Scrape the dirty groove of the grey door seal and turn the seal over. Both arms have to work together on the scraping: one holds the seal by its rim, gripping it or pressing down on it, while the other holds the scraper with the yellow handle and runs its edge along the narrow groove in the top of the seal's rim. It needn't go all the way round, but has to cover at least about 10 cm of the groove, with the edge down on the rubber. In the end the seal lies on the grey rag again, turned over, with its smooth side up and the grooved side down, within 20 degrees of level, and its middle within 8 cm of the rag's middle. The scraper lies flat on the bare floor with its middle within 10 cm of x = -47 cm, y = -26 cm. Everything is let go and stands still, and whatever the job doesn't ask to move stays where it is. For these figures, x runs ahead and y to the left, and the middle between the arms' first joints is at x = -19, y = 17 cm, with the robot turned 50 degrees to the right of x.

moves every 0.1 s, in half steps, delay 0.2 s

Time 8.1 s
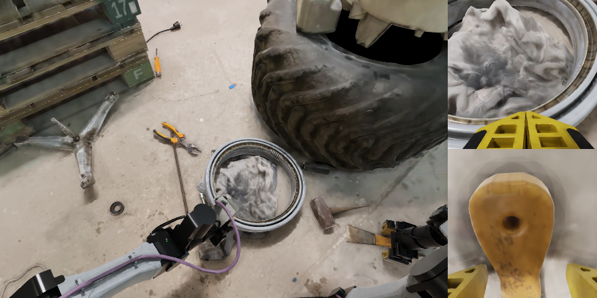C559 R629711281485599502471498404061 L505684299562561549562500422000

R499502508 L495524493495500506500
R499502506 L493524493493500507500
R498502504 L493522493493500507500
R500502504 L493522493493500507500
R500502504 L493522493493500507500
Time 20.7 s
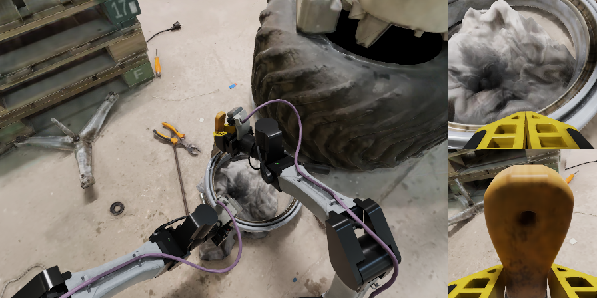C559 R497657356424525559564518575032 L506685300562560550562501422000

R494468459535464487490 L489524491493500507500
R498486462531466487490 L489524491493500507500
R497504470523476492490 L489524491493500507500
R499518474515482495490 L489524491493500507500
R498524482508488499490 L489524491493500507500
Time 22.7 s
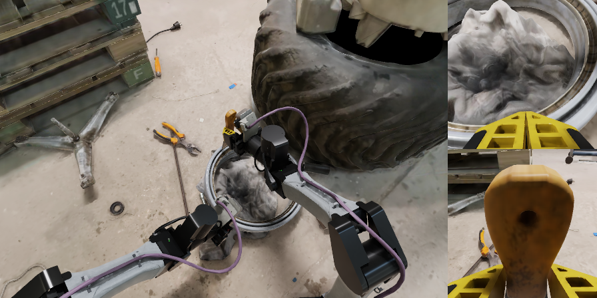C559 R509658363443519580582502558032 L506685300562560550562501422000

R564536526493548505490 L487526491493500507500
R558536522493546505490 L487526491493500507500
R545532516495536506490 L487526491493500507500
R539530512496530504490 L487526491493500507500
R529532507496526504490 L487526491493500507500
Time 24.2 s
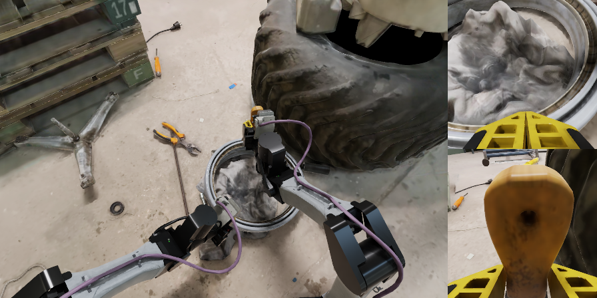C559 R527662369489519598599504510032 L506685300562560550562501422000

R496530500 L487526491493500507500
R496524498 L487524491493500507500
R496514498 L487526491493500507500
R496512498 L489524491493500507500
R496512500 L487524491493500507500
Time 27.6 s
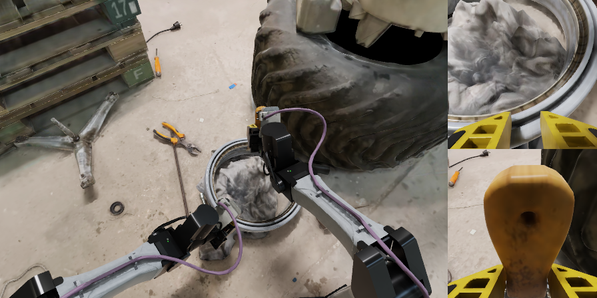C559 R531658360490542590599504510032 L506685297561566545560499420023

R568400462505514513490 L490424523505482494512
R568416460499512512490 L489428529505478492512
R579420451495514512490 L489428535507472493506
R566412466503512512490 L497426536509476489500
R564412466505512513490 L497426536509476489500
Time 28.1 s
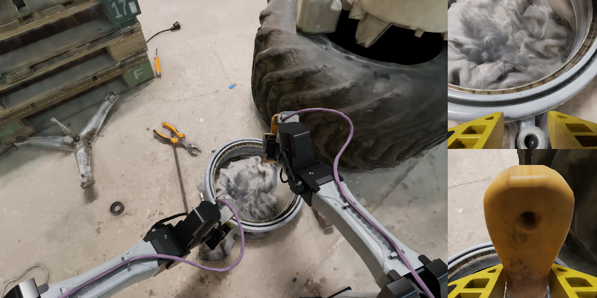C559 R544657348495559581600506502032 L500683296549576543567499426034

R564418462501512510490 L494430538509474491500
R577424451497514510490 L492430539509472491500
R562422466505512509490 L497432536511476489500
R560426464505510509490 L500434542509474489512
R562432462501510508490 L501430550509470491512
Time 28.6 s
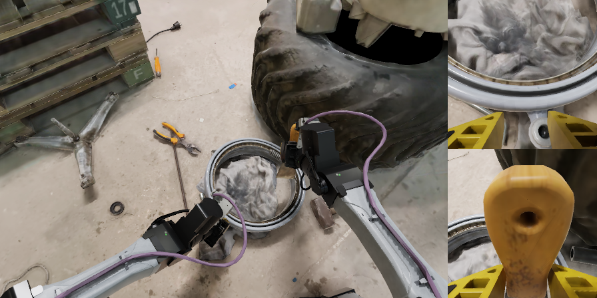C559 R554656339498570572600508495032 L497681297541579546574500433034

R575436453497512508490 L504424559509464489507
R559430470505510507490 L503428553511470489500
R556436465504506504490 L497434550511468491512
R558444461502504504490 L493438550509468493512
R571450453498506504490 L495438556509464493507
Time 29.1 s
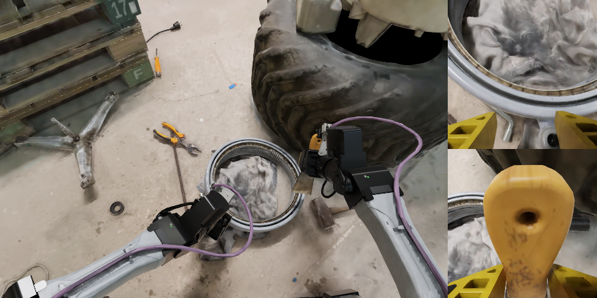C559 R565656329499581559598511487032 L496678301531582549583501445051

R556444465504506500490 L495438550511470491500
R552448465504504500490 L493440550511468491512
R556454463502502500490 L491442549509466493512
R571460455498504500490 L493442556509462495506
R557456467504504496490 L493444548511470493500
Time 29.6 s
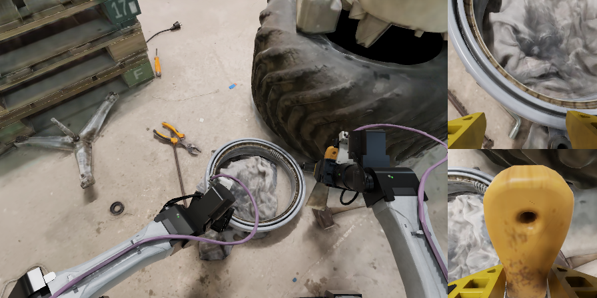C559 R575659318498589546597512480032 L495677305519585549591504458068

R549460467502500496490 L490446545509468495512
R554468463500500496490 L487446547509466495512
R569472456496502498490 L489444555508462497506
R557470471 L489446547511470495500
R553478471500500496490 L488450545511470495500
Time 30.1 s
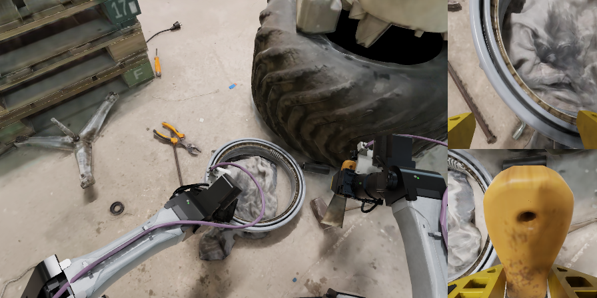C559 R585661309498594534596511474032 L494676310509587549596506472080

R555488469496500496490 L488450545508470497500
R568496458492502497490 L491448551508466497500
R555490471497500494490 L492450545511472495500
R553494471497498494490 L486452541511474495500
R558500465493498493490 L486454539510472497500
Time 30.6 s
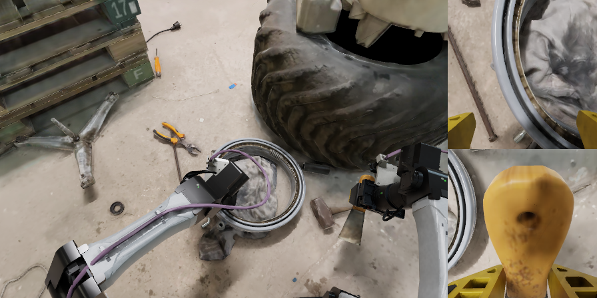C559 R596664298497598520594510467032 L494675315497589546599509487080

R571510455488502495490 L489452547510470497500
R559504468493502493490 L490454541513476495500
R556510465491500491490 L492458545513476495500
R558516457489498491490 L497458552515476493500
R569528448483502492490 L506458567517474492500
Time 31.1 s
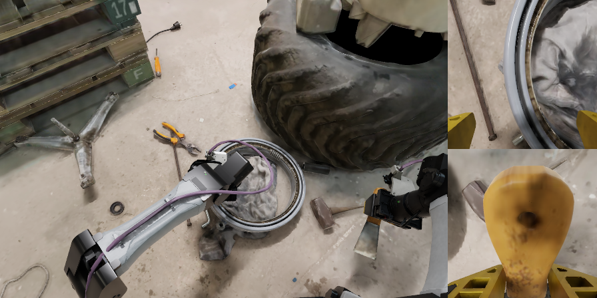C559 R604668292495599510593509465032 L492674318490590542599512498080

R558518459487500491490 L501460554517478492500
R556522461489498491490 L500468546519486490500
R558526459489498491490 L504474541521492488500
R565532454487502491490 L510478543523496486500
R574542463487500487490 L506484541523496486500
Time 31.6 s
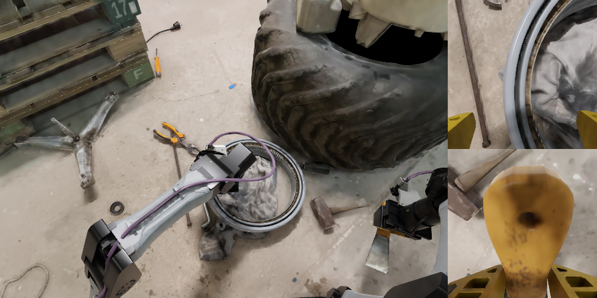C559 R611676283492600498592507462032 L494676324487590542599511506080

R579546472492498481490 L504484539521496488500
R578544479496496480490 L502480538521496488500
R570552485498498480490 L502478538521496488500
R561560492502500480490 L500486536521498488500
R549542497504500482490 L501476534521498490500
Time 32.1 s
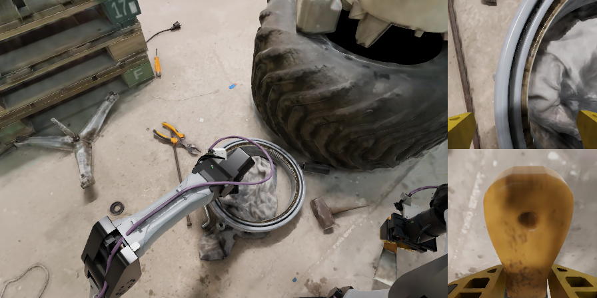C559 R620688276492599487592502460032 L494682324488590542599510507080

R542542502506500484490 L502476536521498488500
R540542506508500485490 L506474541521496486500
R536532505508500485490 L504470539521496488500
R532534503505500486490 L502474536521496488500
R534528503507500487490 L504480537519496490500
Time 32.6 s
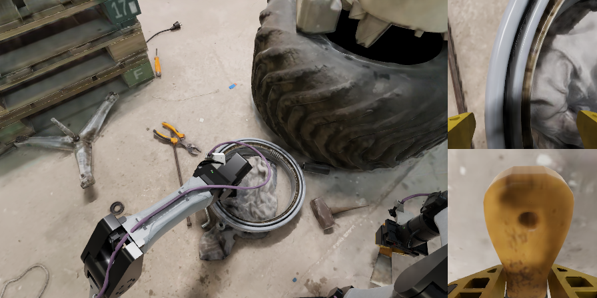C559 R621700275492599485592501460032 L493689324487590542599511507080

R532522503505500486490 L503478534519496490500
R530518501505500488490 L501476534517496492500
R530512503505502488490 L497480530517496494500
R530510501505500488490 L495484528515496495500
R528508501505500488490 L495484528515498495500
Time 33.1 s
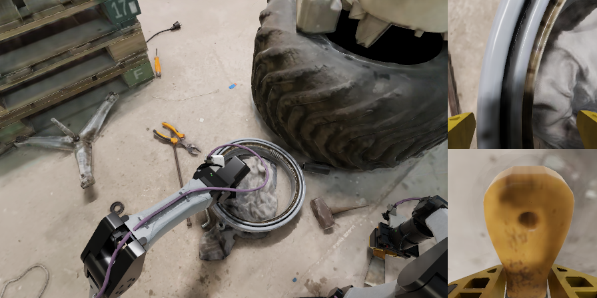C559 R621707275492599485592501460032 L492692324488590543599510507080

R528502501505500488490 L497476530515498493500
R526500499503502490490 L501472532515496493500
R522502496503502492490 L503466532517496494500
R519504494501500494490 L505464533517496492500
R521502494501500492490 L505464533517496492500
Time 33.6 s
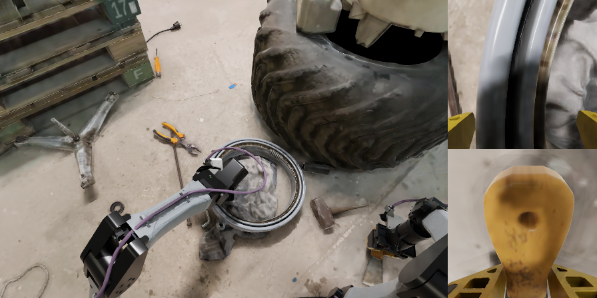C559 R621710275492599485592501460032 L491695323487590542599512507080

R524496496503500492490 L505464533517496494500
R526492499503500490490 L503466528515496493500
R526492499503500490514 L504468522513498495500
R526492499503502490500 L506470517511500495500
R526492499503502490500 L507472511507500495500
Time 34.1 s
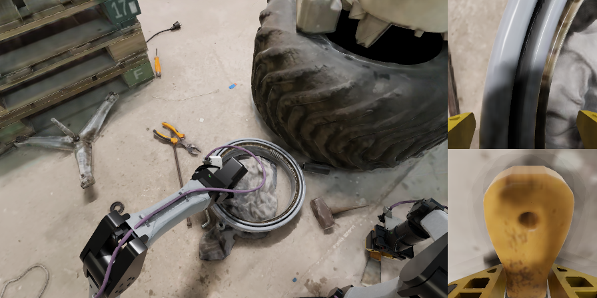C559 R620711274491598484592502460032 L490694326487588545599510509080

R526494499503500490490 L505476507505500494500
R524494500503500490489 L504480504
R518494502503500492494 L500490500
R514492503503500494500
R512494503503500494500 L500504498
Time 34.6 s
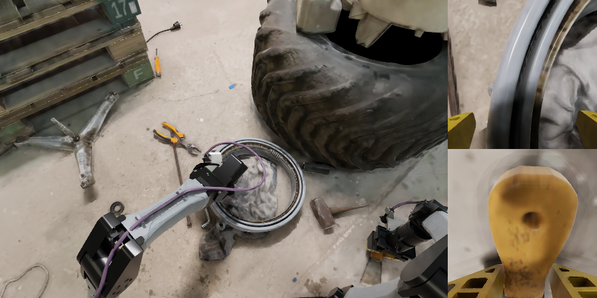C559 R622711274493598484592500460034 L491690328489587548599507509080

R510494505 L500506498
R508494505502500496514 L500504498
R504494504502500498514 L500506496
R502494504502500500507 L500506496
R500494502 L498506498
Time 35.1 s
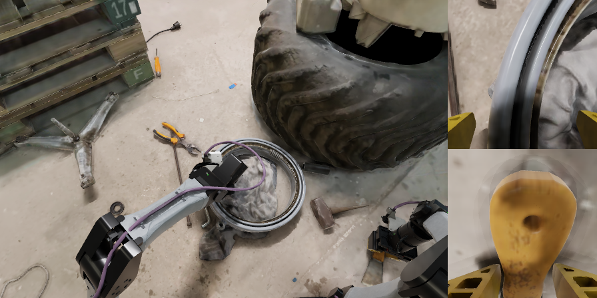C559 R623711274495599485592498460047 L491690328489587548599507509080

R498496502 L498506498
R496496502 L500506498
R494498499500500502507 L500506496
R494500499500500502507 L500506496
R494500499500500502505 L500504498
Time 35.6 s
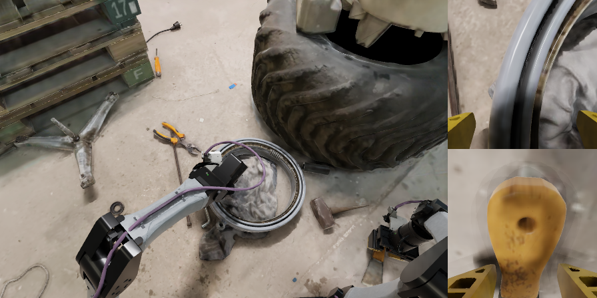C559 R624710274496599485592498460050 L491690328489587548599507509080

R496500500 L500504498
R496500500 L500504498
hold
hold
hold
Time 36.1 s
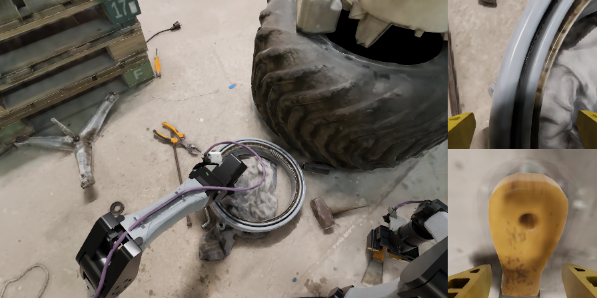C559 R624710274496599485592498460055 L491690328489587548599507509080

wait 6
R500476500 L500502500500500502483
R500452500 L500502498500500502483
R504424502502500498500 L500502498500500502474
R504412502502502496500 L500502500500500502483
R498428498 L500502500500500500491
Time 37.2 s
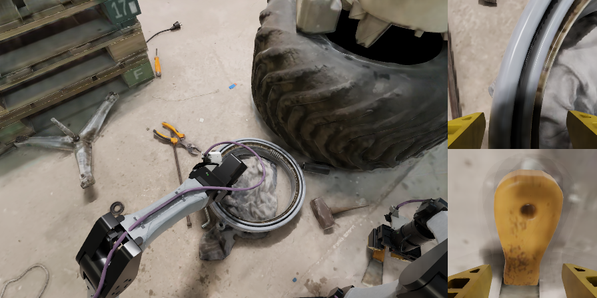C559 R625704275497599486592498460055 L491690328489587548599507509055

R496432498506506497507 L500502500500500500488
R498430500513512491506 L502500500500500500488
R500436502515512489500 L502500500500500500494
R507434511522518482500 L504500502500500498494
R509438515526522480500 L504500502500500498494
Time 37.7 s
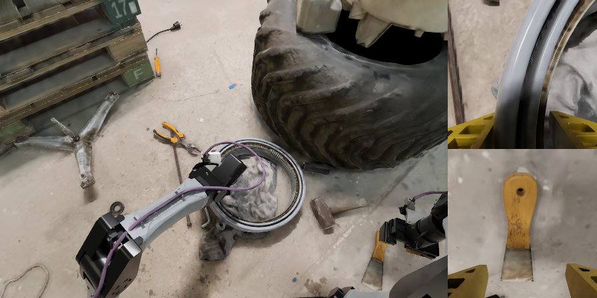C559 R626688276503600494590494458060 L490690327488587547599509509036

R508442519532524479505 L506500503502500498491
R510440523538526478505 L508500503502500496492
R511446529542526478505 L506500505502500496484
R509452531544524480500 L506500505502500496484
R506458537544522480500 L506480505501500494484
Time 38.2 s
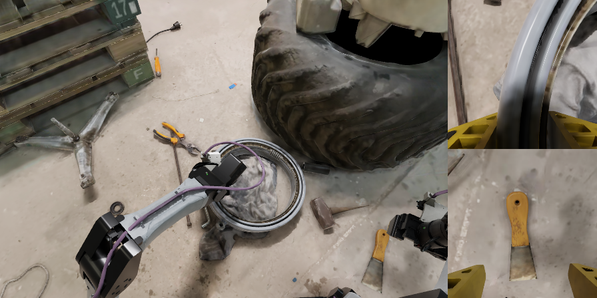C559 R626674279518598513584492446066 L490691327487587547599510509032

R508456541548520481500 L506458503501500490490
R507452547550518481505 L506428501499502486490
R507448551552516483505 L508396499500504482490
R501444556556512483505 L514374501503504468490
R496442558558510486500 L521354510506504454490
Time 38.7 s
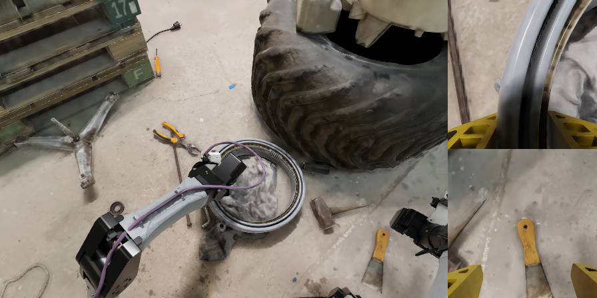C559 R624665283532588535576499435071 L489689325487590542599511506031

R490438561557506488500 L533354511510504439490
R499452550543504490500 L534360517518502443490
R497452552545500492500 L544362520520504438490
R489448553547498493505 L551376517519506433490
R476438558555494493505 L555388515515508427490
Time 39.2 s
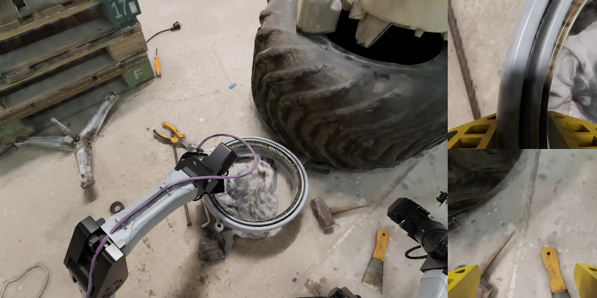C559 R621656290538573557574512434073 L488681324499594535600499505031

R468426561559490494500 L557396516516510423490
R464422561561488496500 L561396516516510419490
R458424558558484500500 L569392519518512415490
R452424558558480502500 L574386521518512413490
R445424553556478503500 L578378524521514410490
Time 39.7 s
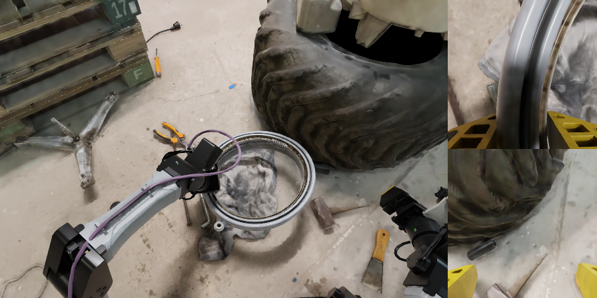C559 R613647297535555576578528444078 L489681322519594529597478505031

R462440541542484502500 L574374525524512422490
R483456529530490501500 L566370525526510436490
R504470520520498498500 L562368524529510449490
R484464525526490501500 L562370520528512438490
R457454530534480503500 L563374516525514428490
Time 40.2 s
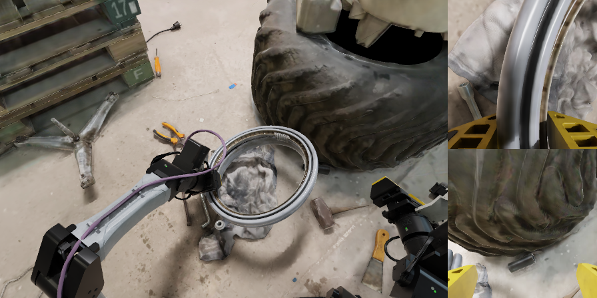C559 R604639303525537590582541460078 L492682323540588525590458507031

R435440532542472506500 L565374514522514418490
R451444525536478503500 L563368518525514426490
R478456520526488501500 L560360522528512436490
R498470516518496498500 L558354522533514447490
R503482514512498497500 L554356519533514451490
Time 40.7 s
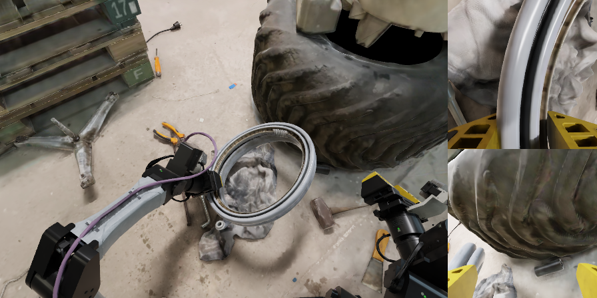C559 R594632305512523597584549478078 L494684322554581522582443511031

R503486512510498497500 L549362517533514455490
R503486512510500497500 L547364517532514457490
R474474516518488502500 L549372515530516445490
R448460515526476505500 L551388513524516436490
R455462510522480504500 L543416510519514446490
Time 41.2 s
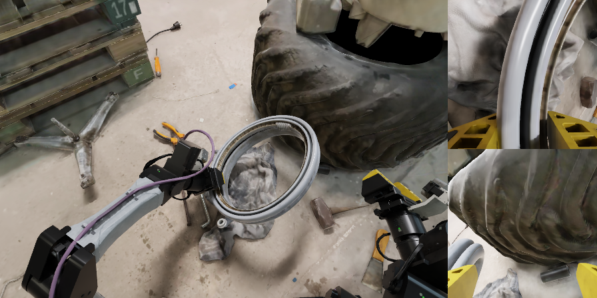C559 R593631306510519598584551482078 L497677323562574525575435506031

R443456503523476506500 L538444506511514449490
R434452500525470508500 L536456501507514448490
R444462499522476506500 L532458501508514455490
R440462496521472508500 L534456503509514451490
R432460493521468510500 L536454505511516447490
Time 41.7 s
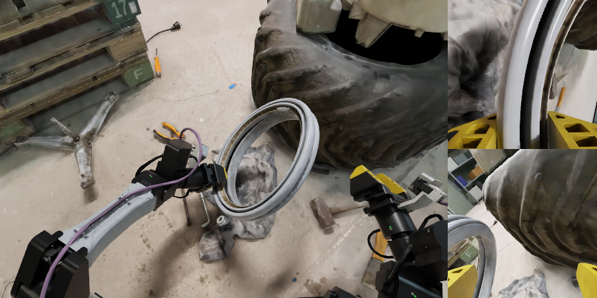C559 R582627308493509599583556501078 L501673323578558523559419504031

R446468493517474508500 L532458505512516455490
R439466488517470508500 L532466503511516453490
R431462483517468510500 L532472503509516451490
R443470486513474507500 L526476503510514459490
R440470480513470509500 L522476502510514459490
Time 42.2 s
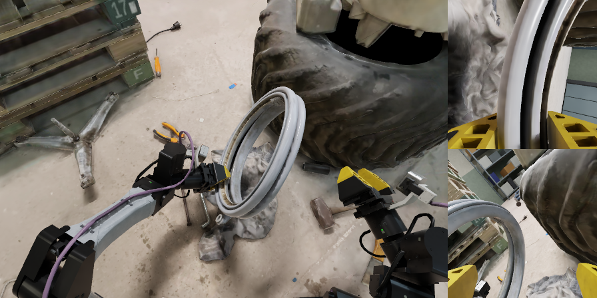C559 R570622307474499597577560522078 L504670323590539520539408505031

R436472478513466509500 L520472502510512457490
R421472470513458511500 L520470502513512453490
R415470464513454511500 L518472502513512453490
R418468458511454513500 L516472502514510457490
R420470454511454513500 L512468501516508459490
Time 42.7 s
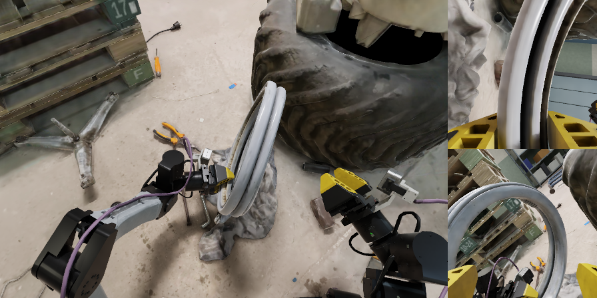C559 R556618303451491587564564543078 L508672322597519513518402509031

R426472453509456511500 L508466501518504464490
R434476453507458511500 L506468501519502468490
R459480466505472507500 L502472500518498476490
R465484470503476506500 L502476504518494482490
R468490473502478504500 L501480506517492488490
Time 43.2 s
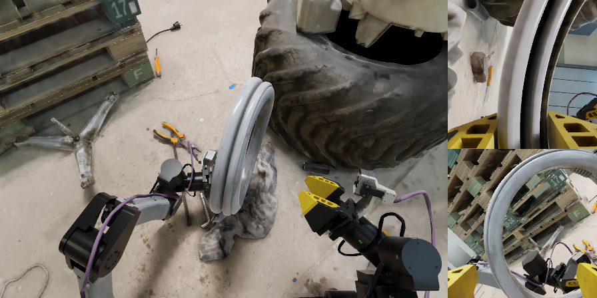C559 R539614294426483565541566563078 L510671322600499506499401511031

R470492477502480504500 L499488510515490491490
R474494479500482504500 L499496512513488493490
R479496484500484504500 L501500514511488495490
R481498486500486502500 L501502514509488495490
R485498490500490502500 L499502514506488497490
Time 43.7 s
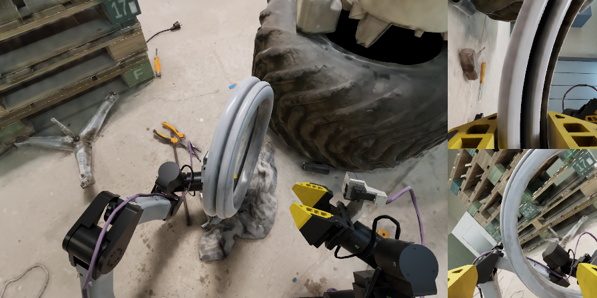C559 R533612288418481554530566569078 L510668321600495504495400506031

R485498490500490502500 L497502512504490498490
R487498491500490502500 L499500508502494500490
R489498491498492502500 L500498504
R489500493498492502500
R492500495
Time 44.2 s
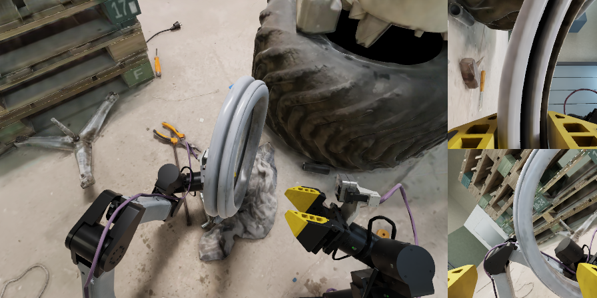C559 R530612286414480547523567571078 L509669323599493509493400504031

hold
hold
R500502504
R502502504
R502502504
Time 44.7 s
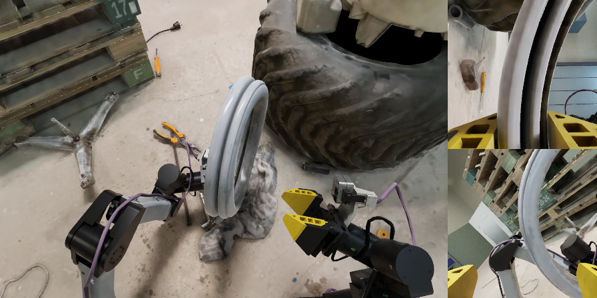C559 R529612284413480545521567571078 L509669323599493509493400503031

R502500504
hold
hold
hold
hold
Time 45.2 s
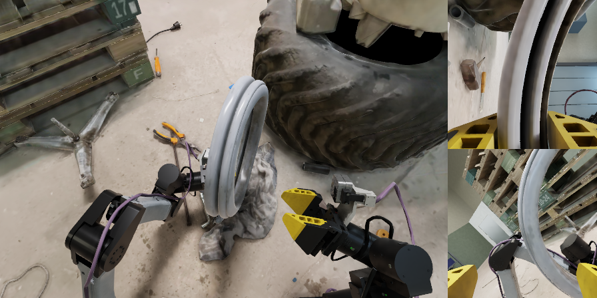C559 R529612285413480545521568571078 L509669323599494509493400504031

L500496500
L500494500
L500494500
R488498523503508494500 L500494500
R474498544503516490500 L500494500
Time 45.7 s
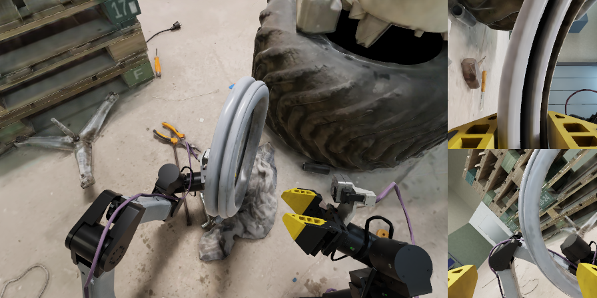C559 R529612285413480545521568571078 L509669323599494509494400504031

R455490554503514486500 L500494500
R449480553503512486500 L500494500
R447472549505510488500 L500494500
R446470543507508491500 L500496500
R446472537507506493500 L500494500
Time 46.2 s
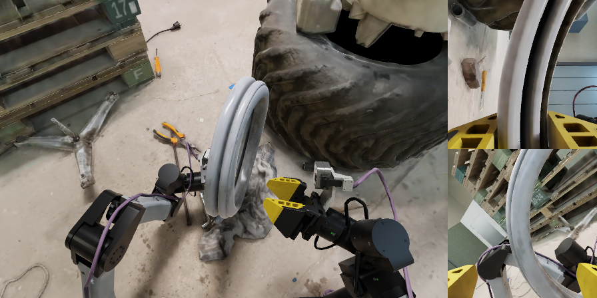C559 R519611293413486547527568569078 L509669323599494509494400504031

R449474533507506495500 L500496500
R470474517508504497500 L500496500
R473474513508504499500 L500496500
R475474512508502499500 L500496502
R473474509506500501500 L500496500
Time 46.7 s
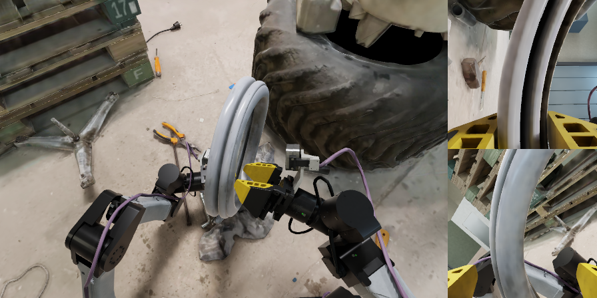C559 R510611300413490548530567568078 L509669322599494509494400504031

R475476510508500501500 L500496500
R479476506508500501500 L500496500
R480472504508498503500 L500496500
R484468500510498503500 L500496500
R484468498510498503500 L500496500
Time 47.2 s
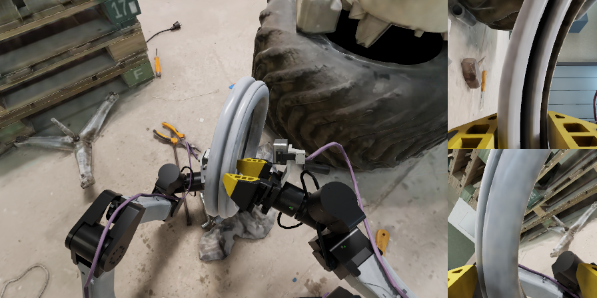C559 R504611303413492549531568566078 L509669322599494509494400505031

R482470496510496503500
R482472498510496503500
R486474497508496503500
R490474495510498503487
R495474491510498503487
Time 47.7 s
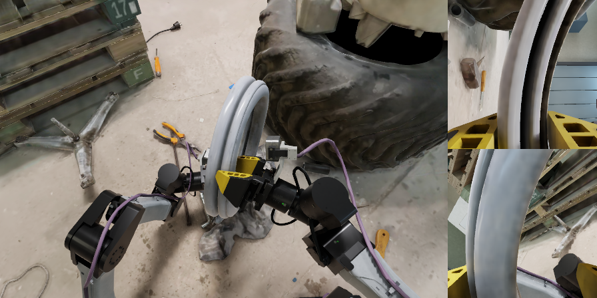C559 R501611304413492548531568567078 L509669322599494509494400505031

R497478494508498501476
R498484498506500501482
R498488498504500498490
R500494500
R500496500
